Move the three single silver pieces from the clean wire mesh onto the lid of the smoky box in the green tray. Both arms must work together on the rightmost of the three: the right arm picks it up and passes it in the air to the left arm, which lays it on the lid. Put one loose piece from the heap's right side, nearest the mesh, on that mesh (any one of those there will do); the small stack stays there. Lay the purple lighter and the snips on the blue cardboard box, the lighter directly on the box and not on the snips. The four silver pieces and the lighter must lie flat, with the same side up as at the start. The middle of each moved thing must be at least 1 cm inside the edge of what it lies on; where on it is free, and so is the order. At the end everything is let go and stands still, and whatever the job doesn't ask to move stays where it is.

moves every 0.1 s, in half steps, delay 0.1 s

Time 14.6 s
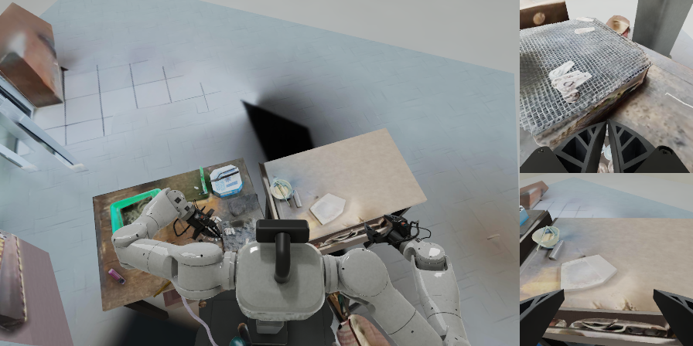C560 R609791363466557575592504539089e610722245 L455837362568565465454499411011e399745325

hold
L500504500
L500506500
L500500500
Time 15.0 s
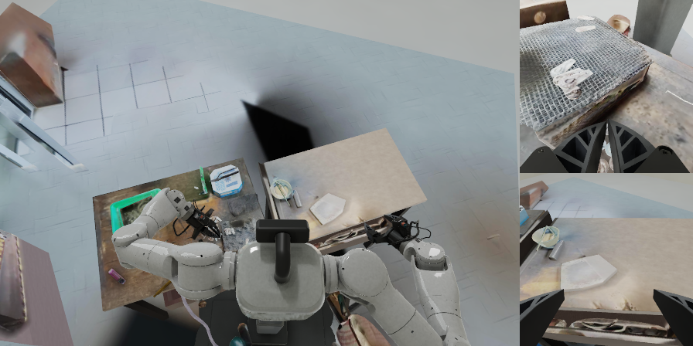C560 R609791363466557575592504539089e610722245 L454837363568565465455500411011e399745325

hold
hold
hold
L498502500
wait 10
L500502496
L501502494
L501502488
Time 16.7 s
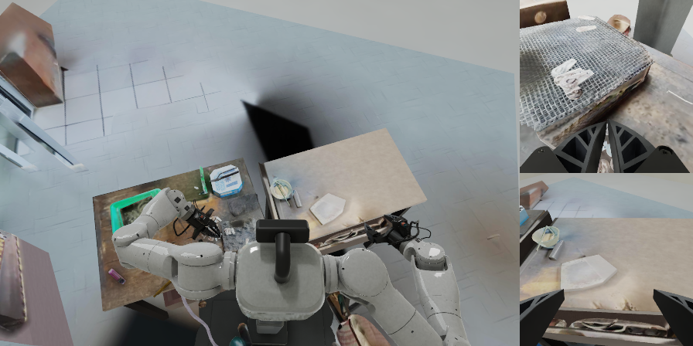C560 R609791363466557575592504539089e610722245 L454837363568565465455500411011e399745325

L502502480
L503502470
L503504466
L503502468
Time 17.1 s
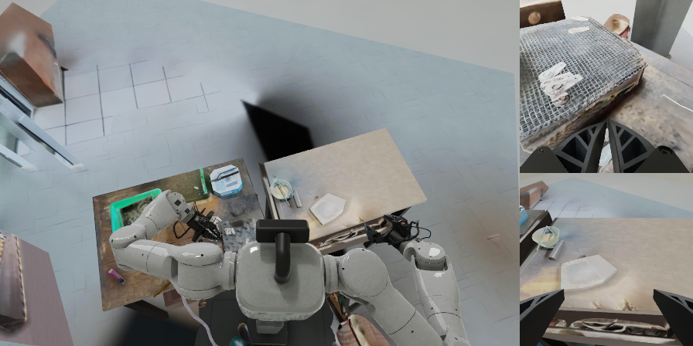C560 R609791363466557575592504539089e610722245 L455837360568565466455500411011e398744323

L503504468
L502508474
L498508474
L497506470
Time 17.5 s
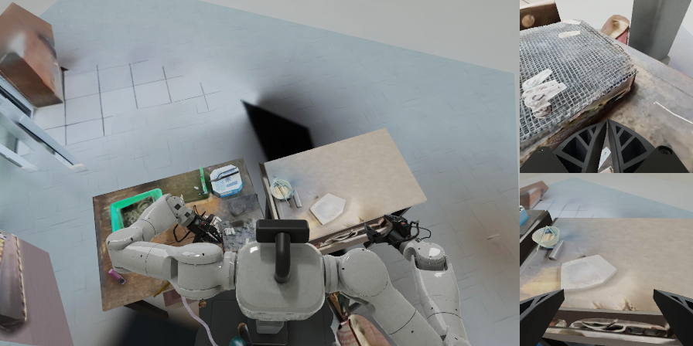C560 R609791363466557575592504539089e610722245 L456837357569565467455501410011e396742320

L495504465
L491508469
L488508473
L486506475
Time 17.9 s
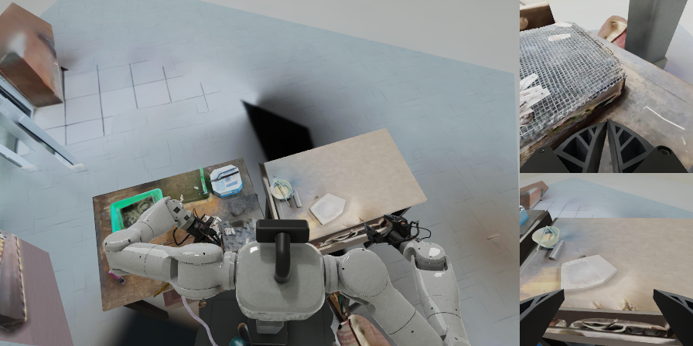C560 R609791363466557575592504539089e610722245 L456837353569565467455502411010e395741319

L486504473
L488504479
L490504483
L490504483
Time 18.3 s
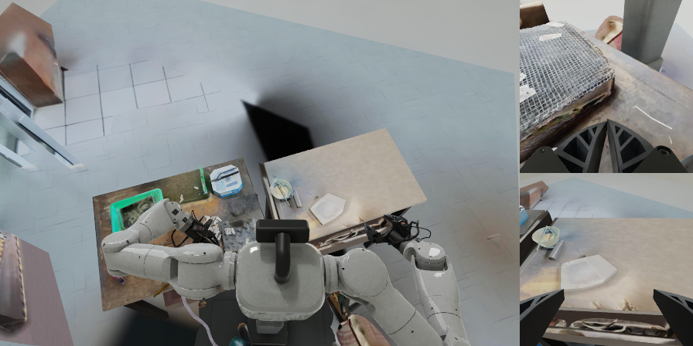C560 R609791363466557575592504539089e610722245 L454837351569565466455501411010e394740318

L488504483
L488504483
L489504485
L489504485
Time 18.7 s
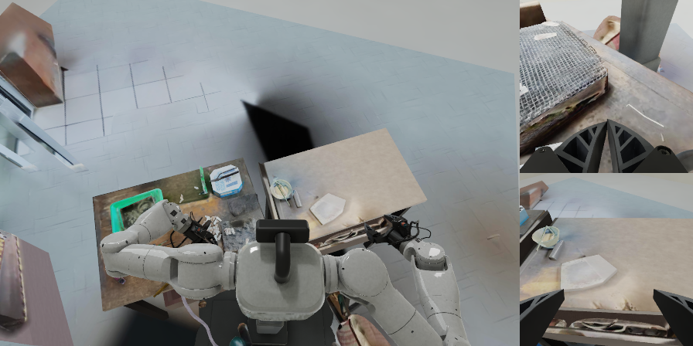C560 R609791363466557575592504539089e610722245 L453837350569565466455501411010e394739317

L489504485
L491504487
L491504487
L489504485
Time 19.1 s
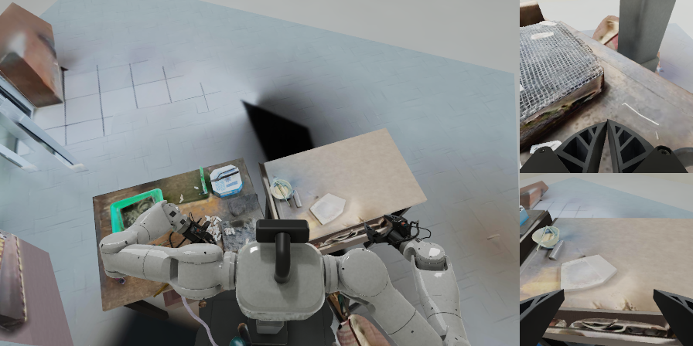C560 R609791363466557575592504539089e610722245 L452837349568565466455501411010e393739316

L487504485
L487504485
L489504485
L489504487
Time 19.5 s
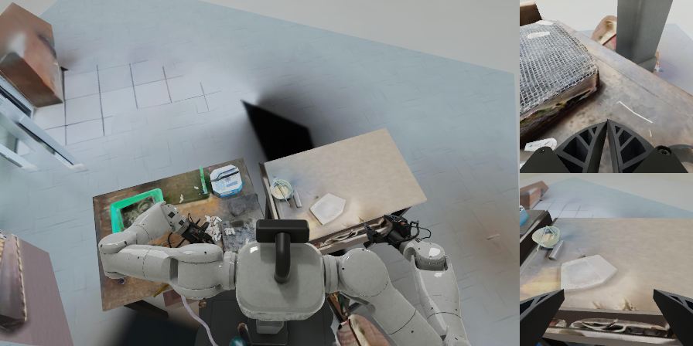C560 R609791363466557575592504539089e610722245 L451837348569564466455501411010e393738316

L491504487
L493504489
L493504489
L493504489
L500500500500500500500
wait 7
L500496498497488506500
L500492500495476510500
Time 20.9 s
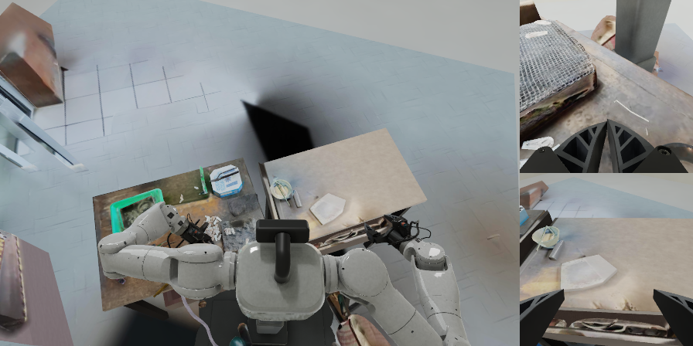C560 R609791363466557575592504539089e610722245 L450837348568565467456500410010e392737315

L498490498492456517521
L500490496490438525521
L499490488487436527511
L499490486487436527500
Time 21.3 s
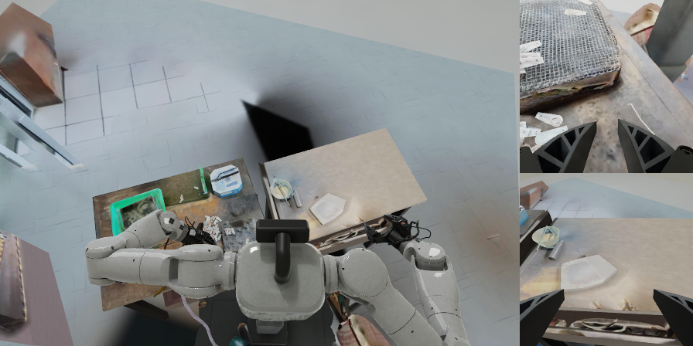C560 R609791363466557575592504539089e610722245 L450837349566575489493491401031e389727308

L503490488487436527500
L503490488488436525500
L507490491488436525500
L507492489488436525500
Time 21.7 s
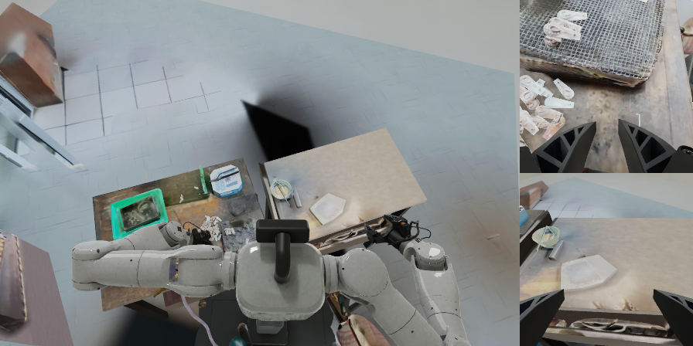C560 R609791363466557575592504539089e610722245 L449836349548587511545487412031e387717303

L511490491490436525500
L511492491488436525500
L517492494490444519500
L518492498492452517500
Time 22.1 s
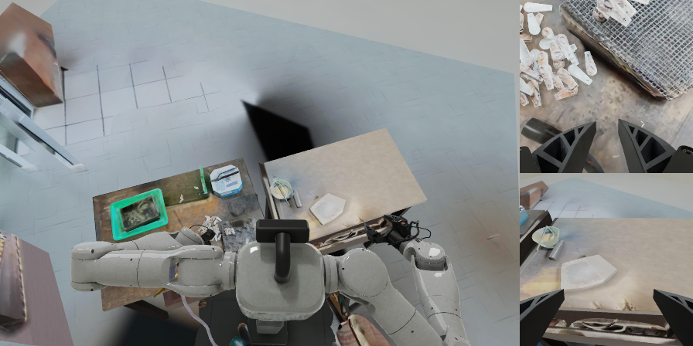C560 R609791363466557575592504539089e610722245 L448835348520596520583495445031e387717303

L514496497493468511500
L518496502498482504500
L508496505500490502500
L510496503
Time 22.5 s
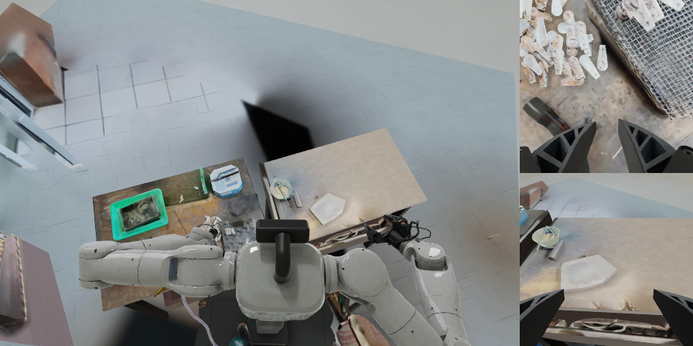C560 R609791363466557575592504539089e610722245 L449835347507598519593501465032e387723305

L506496503
L506496503
L506496503
L506496503
L504498502
L504498502
L504498502
L504498502
L504498502
L504498502
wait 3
L501498506511500495474
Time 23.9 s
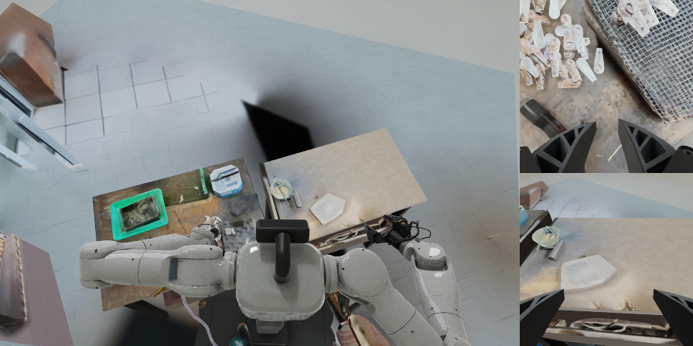C560 R609791363466557575592504539089e610722245 L450835347507598519594500465032e387723305

L503498514523498492474
L499504516539496488487
L504506522554494481500
L495512508548496484500
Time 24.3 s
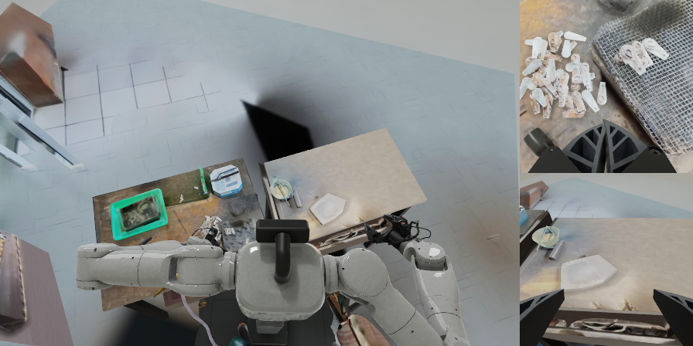C560 R609791363466557575592504539089e610722245 L452833355515587546595500468002e387722304

L498514504542496486500
L502514502527496490500
L503514494514500495500
L500506498508500497500
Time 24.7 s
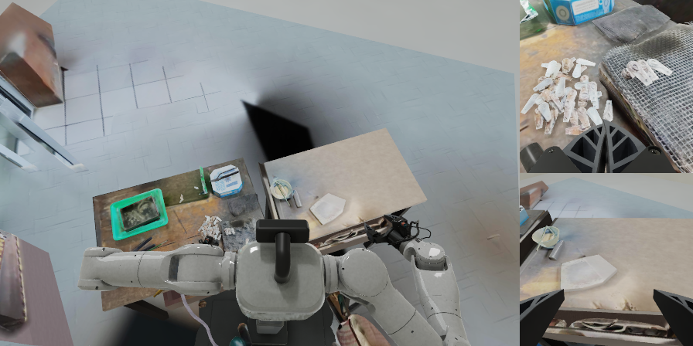C560 R609791363466557575592504539089e610722245 L452834359521569569596500471002e388727303

L497508492
L499504494
L500502496
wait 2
L498502496
L498502496
hold
L500502500
L502502502
L501502506
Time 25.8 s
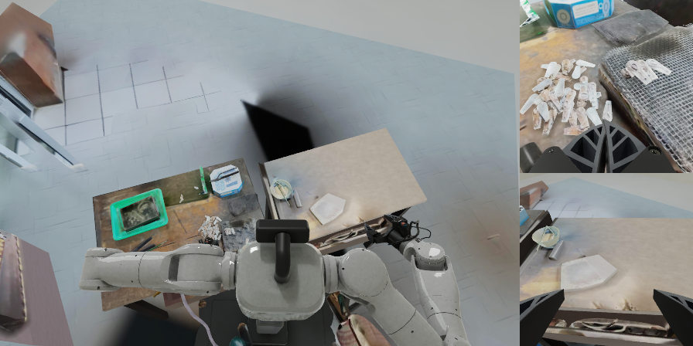C560 R609791363466557575592504539089e610722245 L452835358522568570596500471002e388728303

L503502508
L503500510
L501500508
L501500508
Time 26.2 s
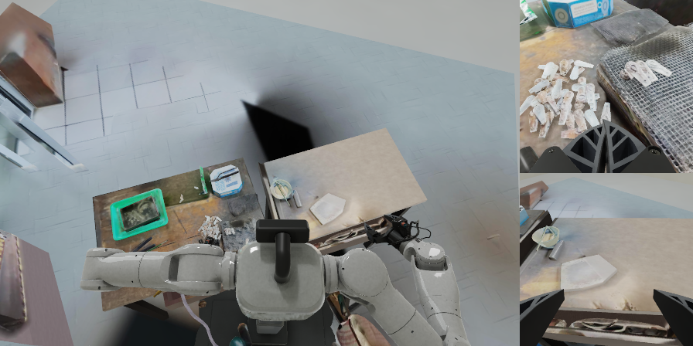C560 R609791363466557575592504539089e610722245 L453835359522568570596500471001e388729303

L501502508
L501500510
L501500510
L503500510
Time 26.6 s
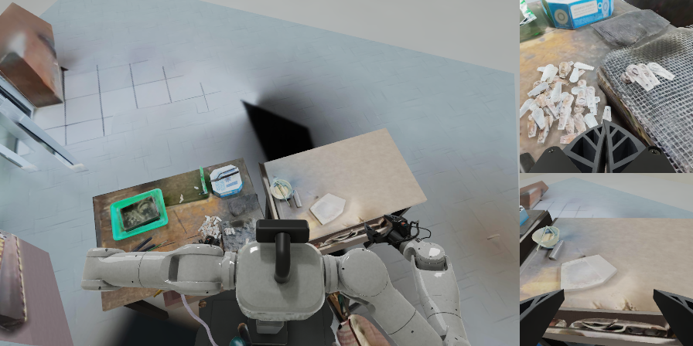C560 R609791363466557575592504539089e610722245 L453835361522568570596500471001e388729303

L503502508
L501502508
L501502508
L501504508
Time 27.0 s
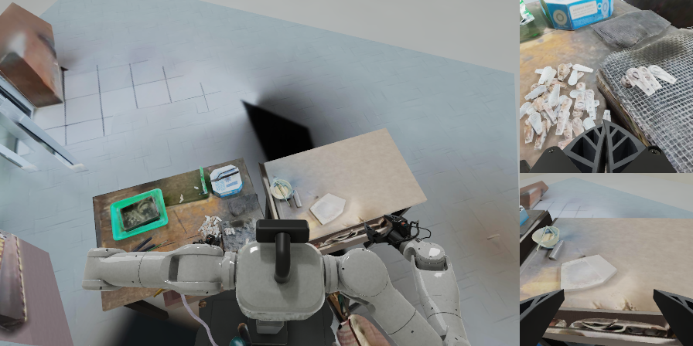C560 R609791363466557575592504539089e610722245 L453835362522568570596500471001e389730303

L501504508
L501504508
L501502506
L502502504
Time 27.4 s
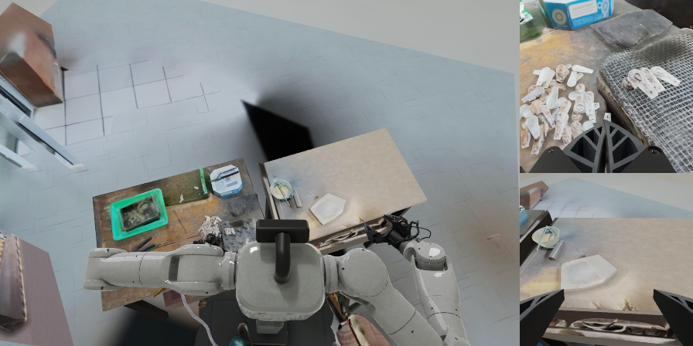C560 R609791363466557575592504539089e610722245 L454836363522568570596500471001e389731304

L500504502
L500504502
L500504502
L500504502
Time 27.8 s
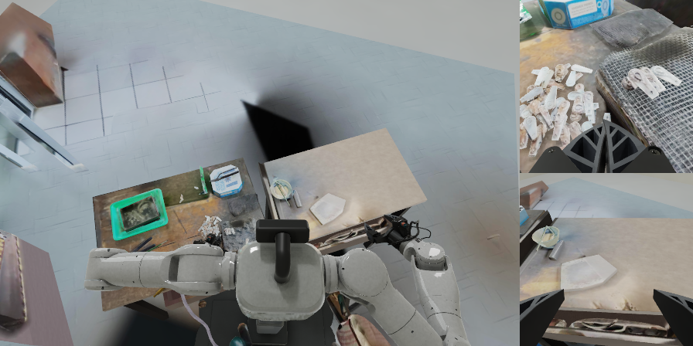C560 R609791363466557575592504539089e610722245 L454837363522568570596500471001e389732304

L500500500
hold
hold
hold
L500502500
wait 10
L498502498
L498502496
L499502490
L499504486
L500504480
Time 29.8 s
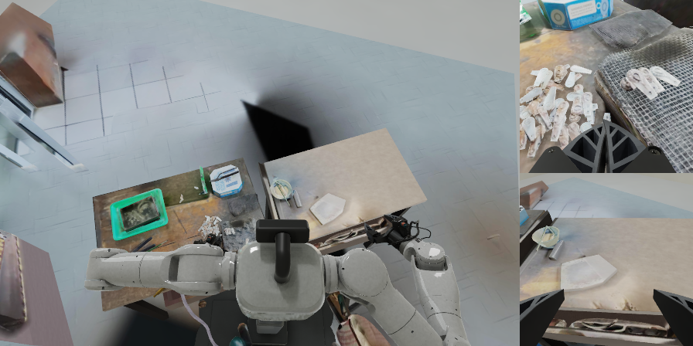C560 R609791363466557575592504539089e610722245 L454837363522567571596500471001e389732304

L502504476
L502506478
L500506478
L498506478
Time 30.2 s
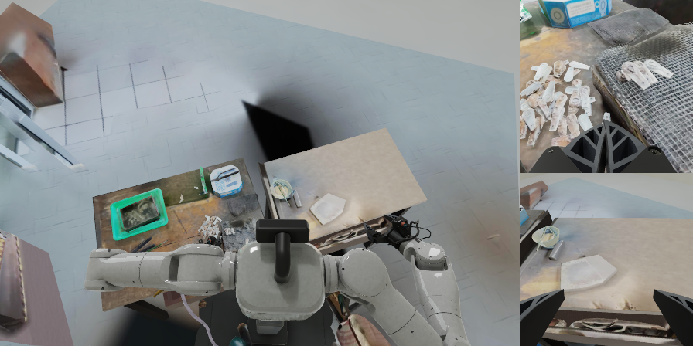C560 R609791363466557575592504539089e610722245 L454837360522567571596500471001e389732303

L498506478
L496506480
L496506482
L496506484
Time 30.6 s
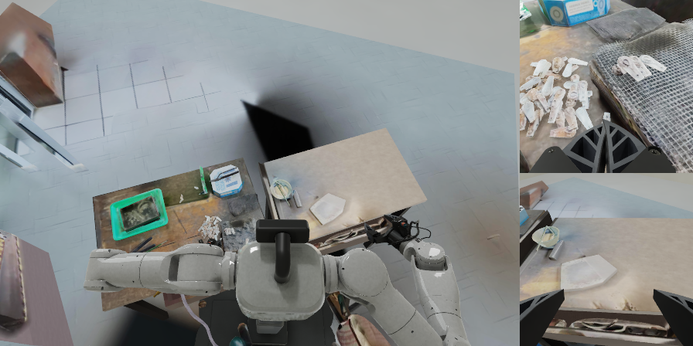C560 R609791363466557575592504539089e610722245 L455837359522567571596500471001e389732303

L494506481
L494504481
L494504481
L494506483
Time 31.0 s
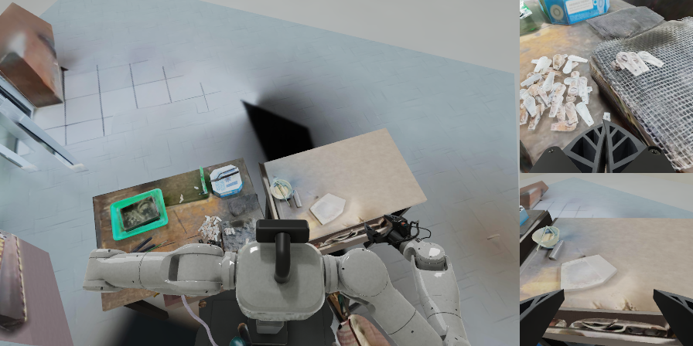C560 R609791363466557575592504539089e610722245 L454837357522567571596500471001e389732303

L494506483
L493506485
L493506485
L491506485
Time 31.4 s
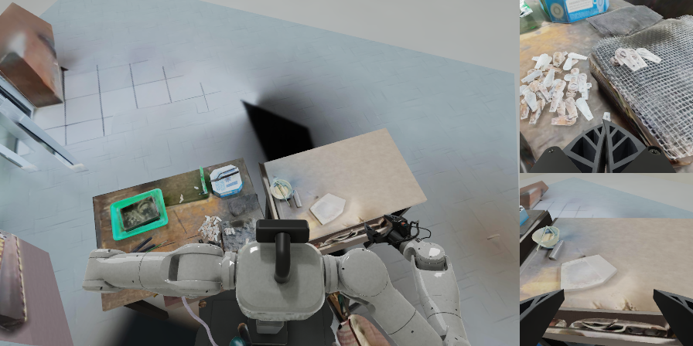C560 R609791363466557575592504539089e610722245 L454837356522567571596500471001e389731302

L492506483
L492506483
L492506483
L491506487
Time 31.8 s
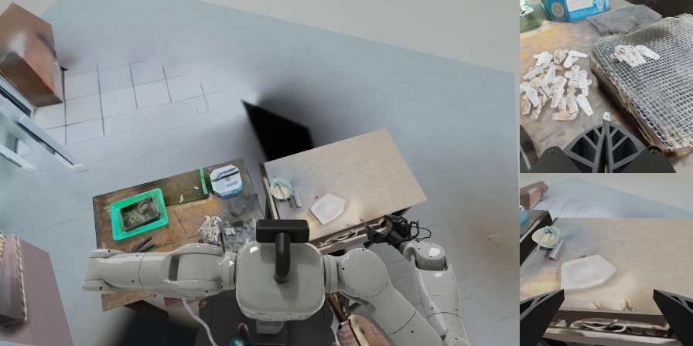C560 R609791363466557575592504539089e610722245 L454837354522567571596500470001e389731302

L493506489
L493506489
L493506491
L500500500500500500500
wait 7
L498492496487502505500
L497482494477504508500
L493482491465504511526
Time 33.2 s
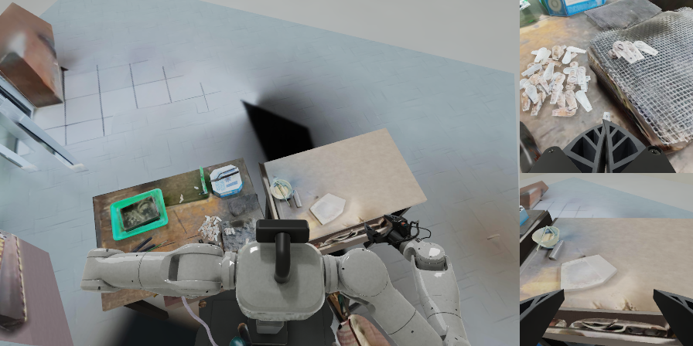C560 R609791363466557575592504539089e610722245 L454837353521572566595500469001e388729302

L491484493458506516526
L498482504471506511514
L501484510486502505500
L499492508
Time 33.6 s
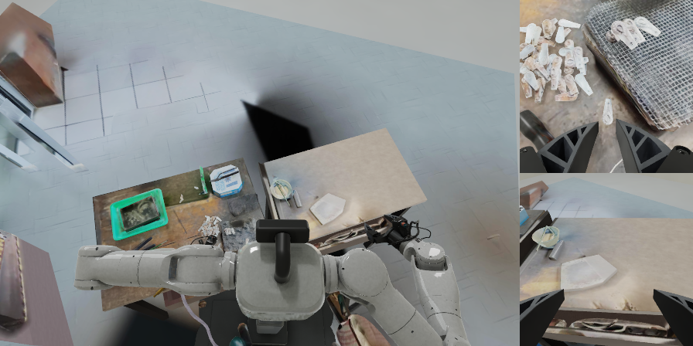C560 R609791363466557575592504539089e610722245 L452835349516589543594500466027e387721303

L501494508
L500496504
L500498502
hold
L500498502
L500496502
L500496502
L502498502
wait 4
L502500504500500500492
L504502504500502500492
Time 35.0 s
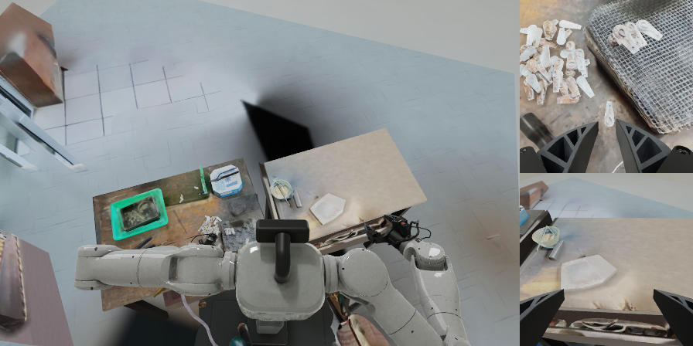C560 R609791363466557575592504539089e610722245 L452835350515589542594500466025e387721303

L503504506500502500495
L503504506
L504502504
L502504502
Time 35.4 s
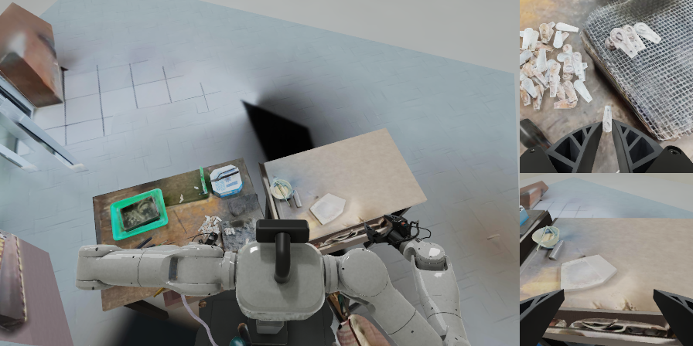C560 R609791363466557575592504539089e610722245 L453835351516589542594500465019e387722303

L500508502
L500508502
L502508502
L502504500
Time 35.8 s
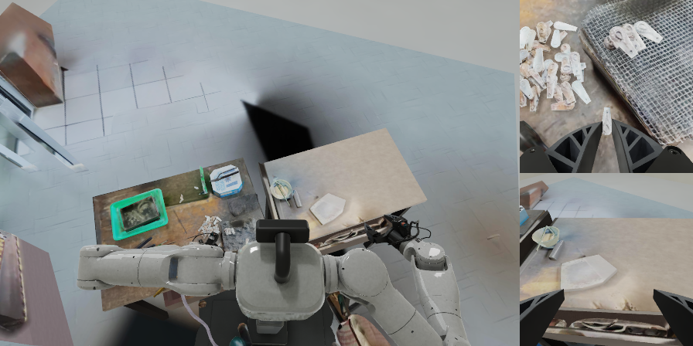C560 R609791363466557575592504539089e610722245 L453836352516589542594500465019e387724304

L500504500
L498504500
L498504500
L500504498
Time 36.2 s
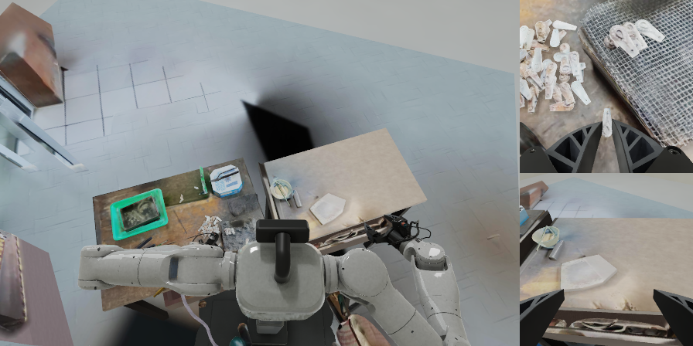C560 R609791363466557575592504539089e610722245 L453837352516589542594500465019e387724304

L500506498
L500506498
L500500500
hold
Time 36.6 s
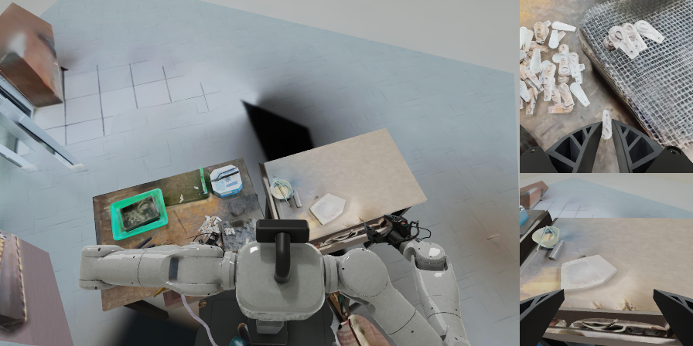C560 R609791363466557575592504539089e610722245 L454837352516589543594500465019e388725304

hold
hold
L500502500
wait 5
L500502500500500500489
L500502500500500500489
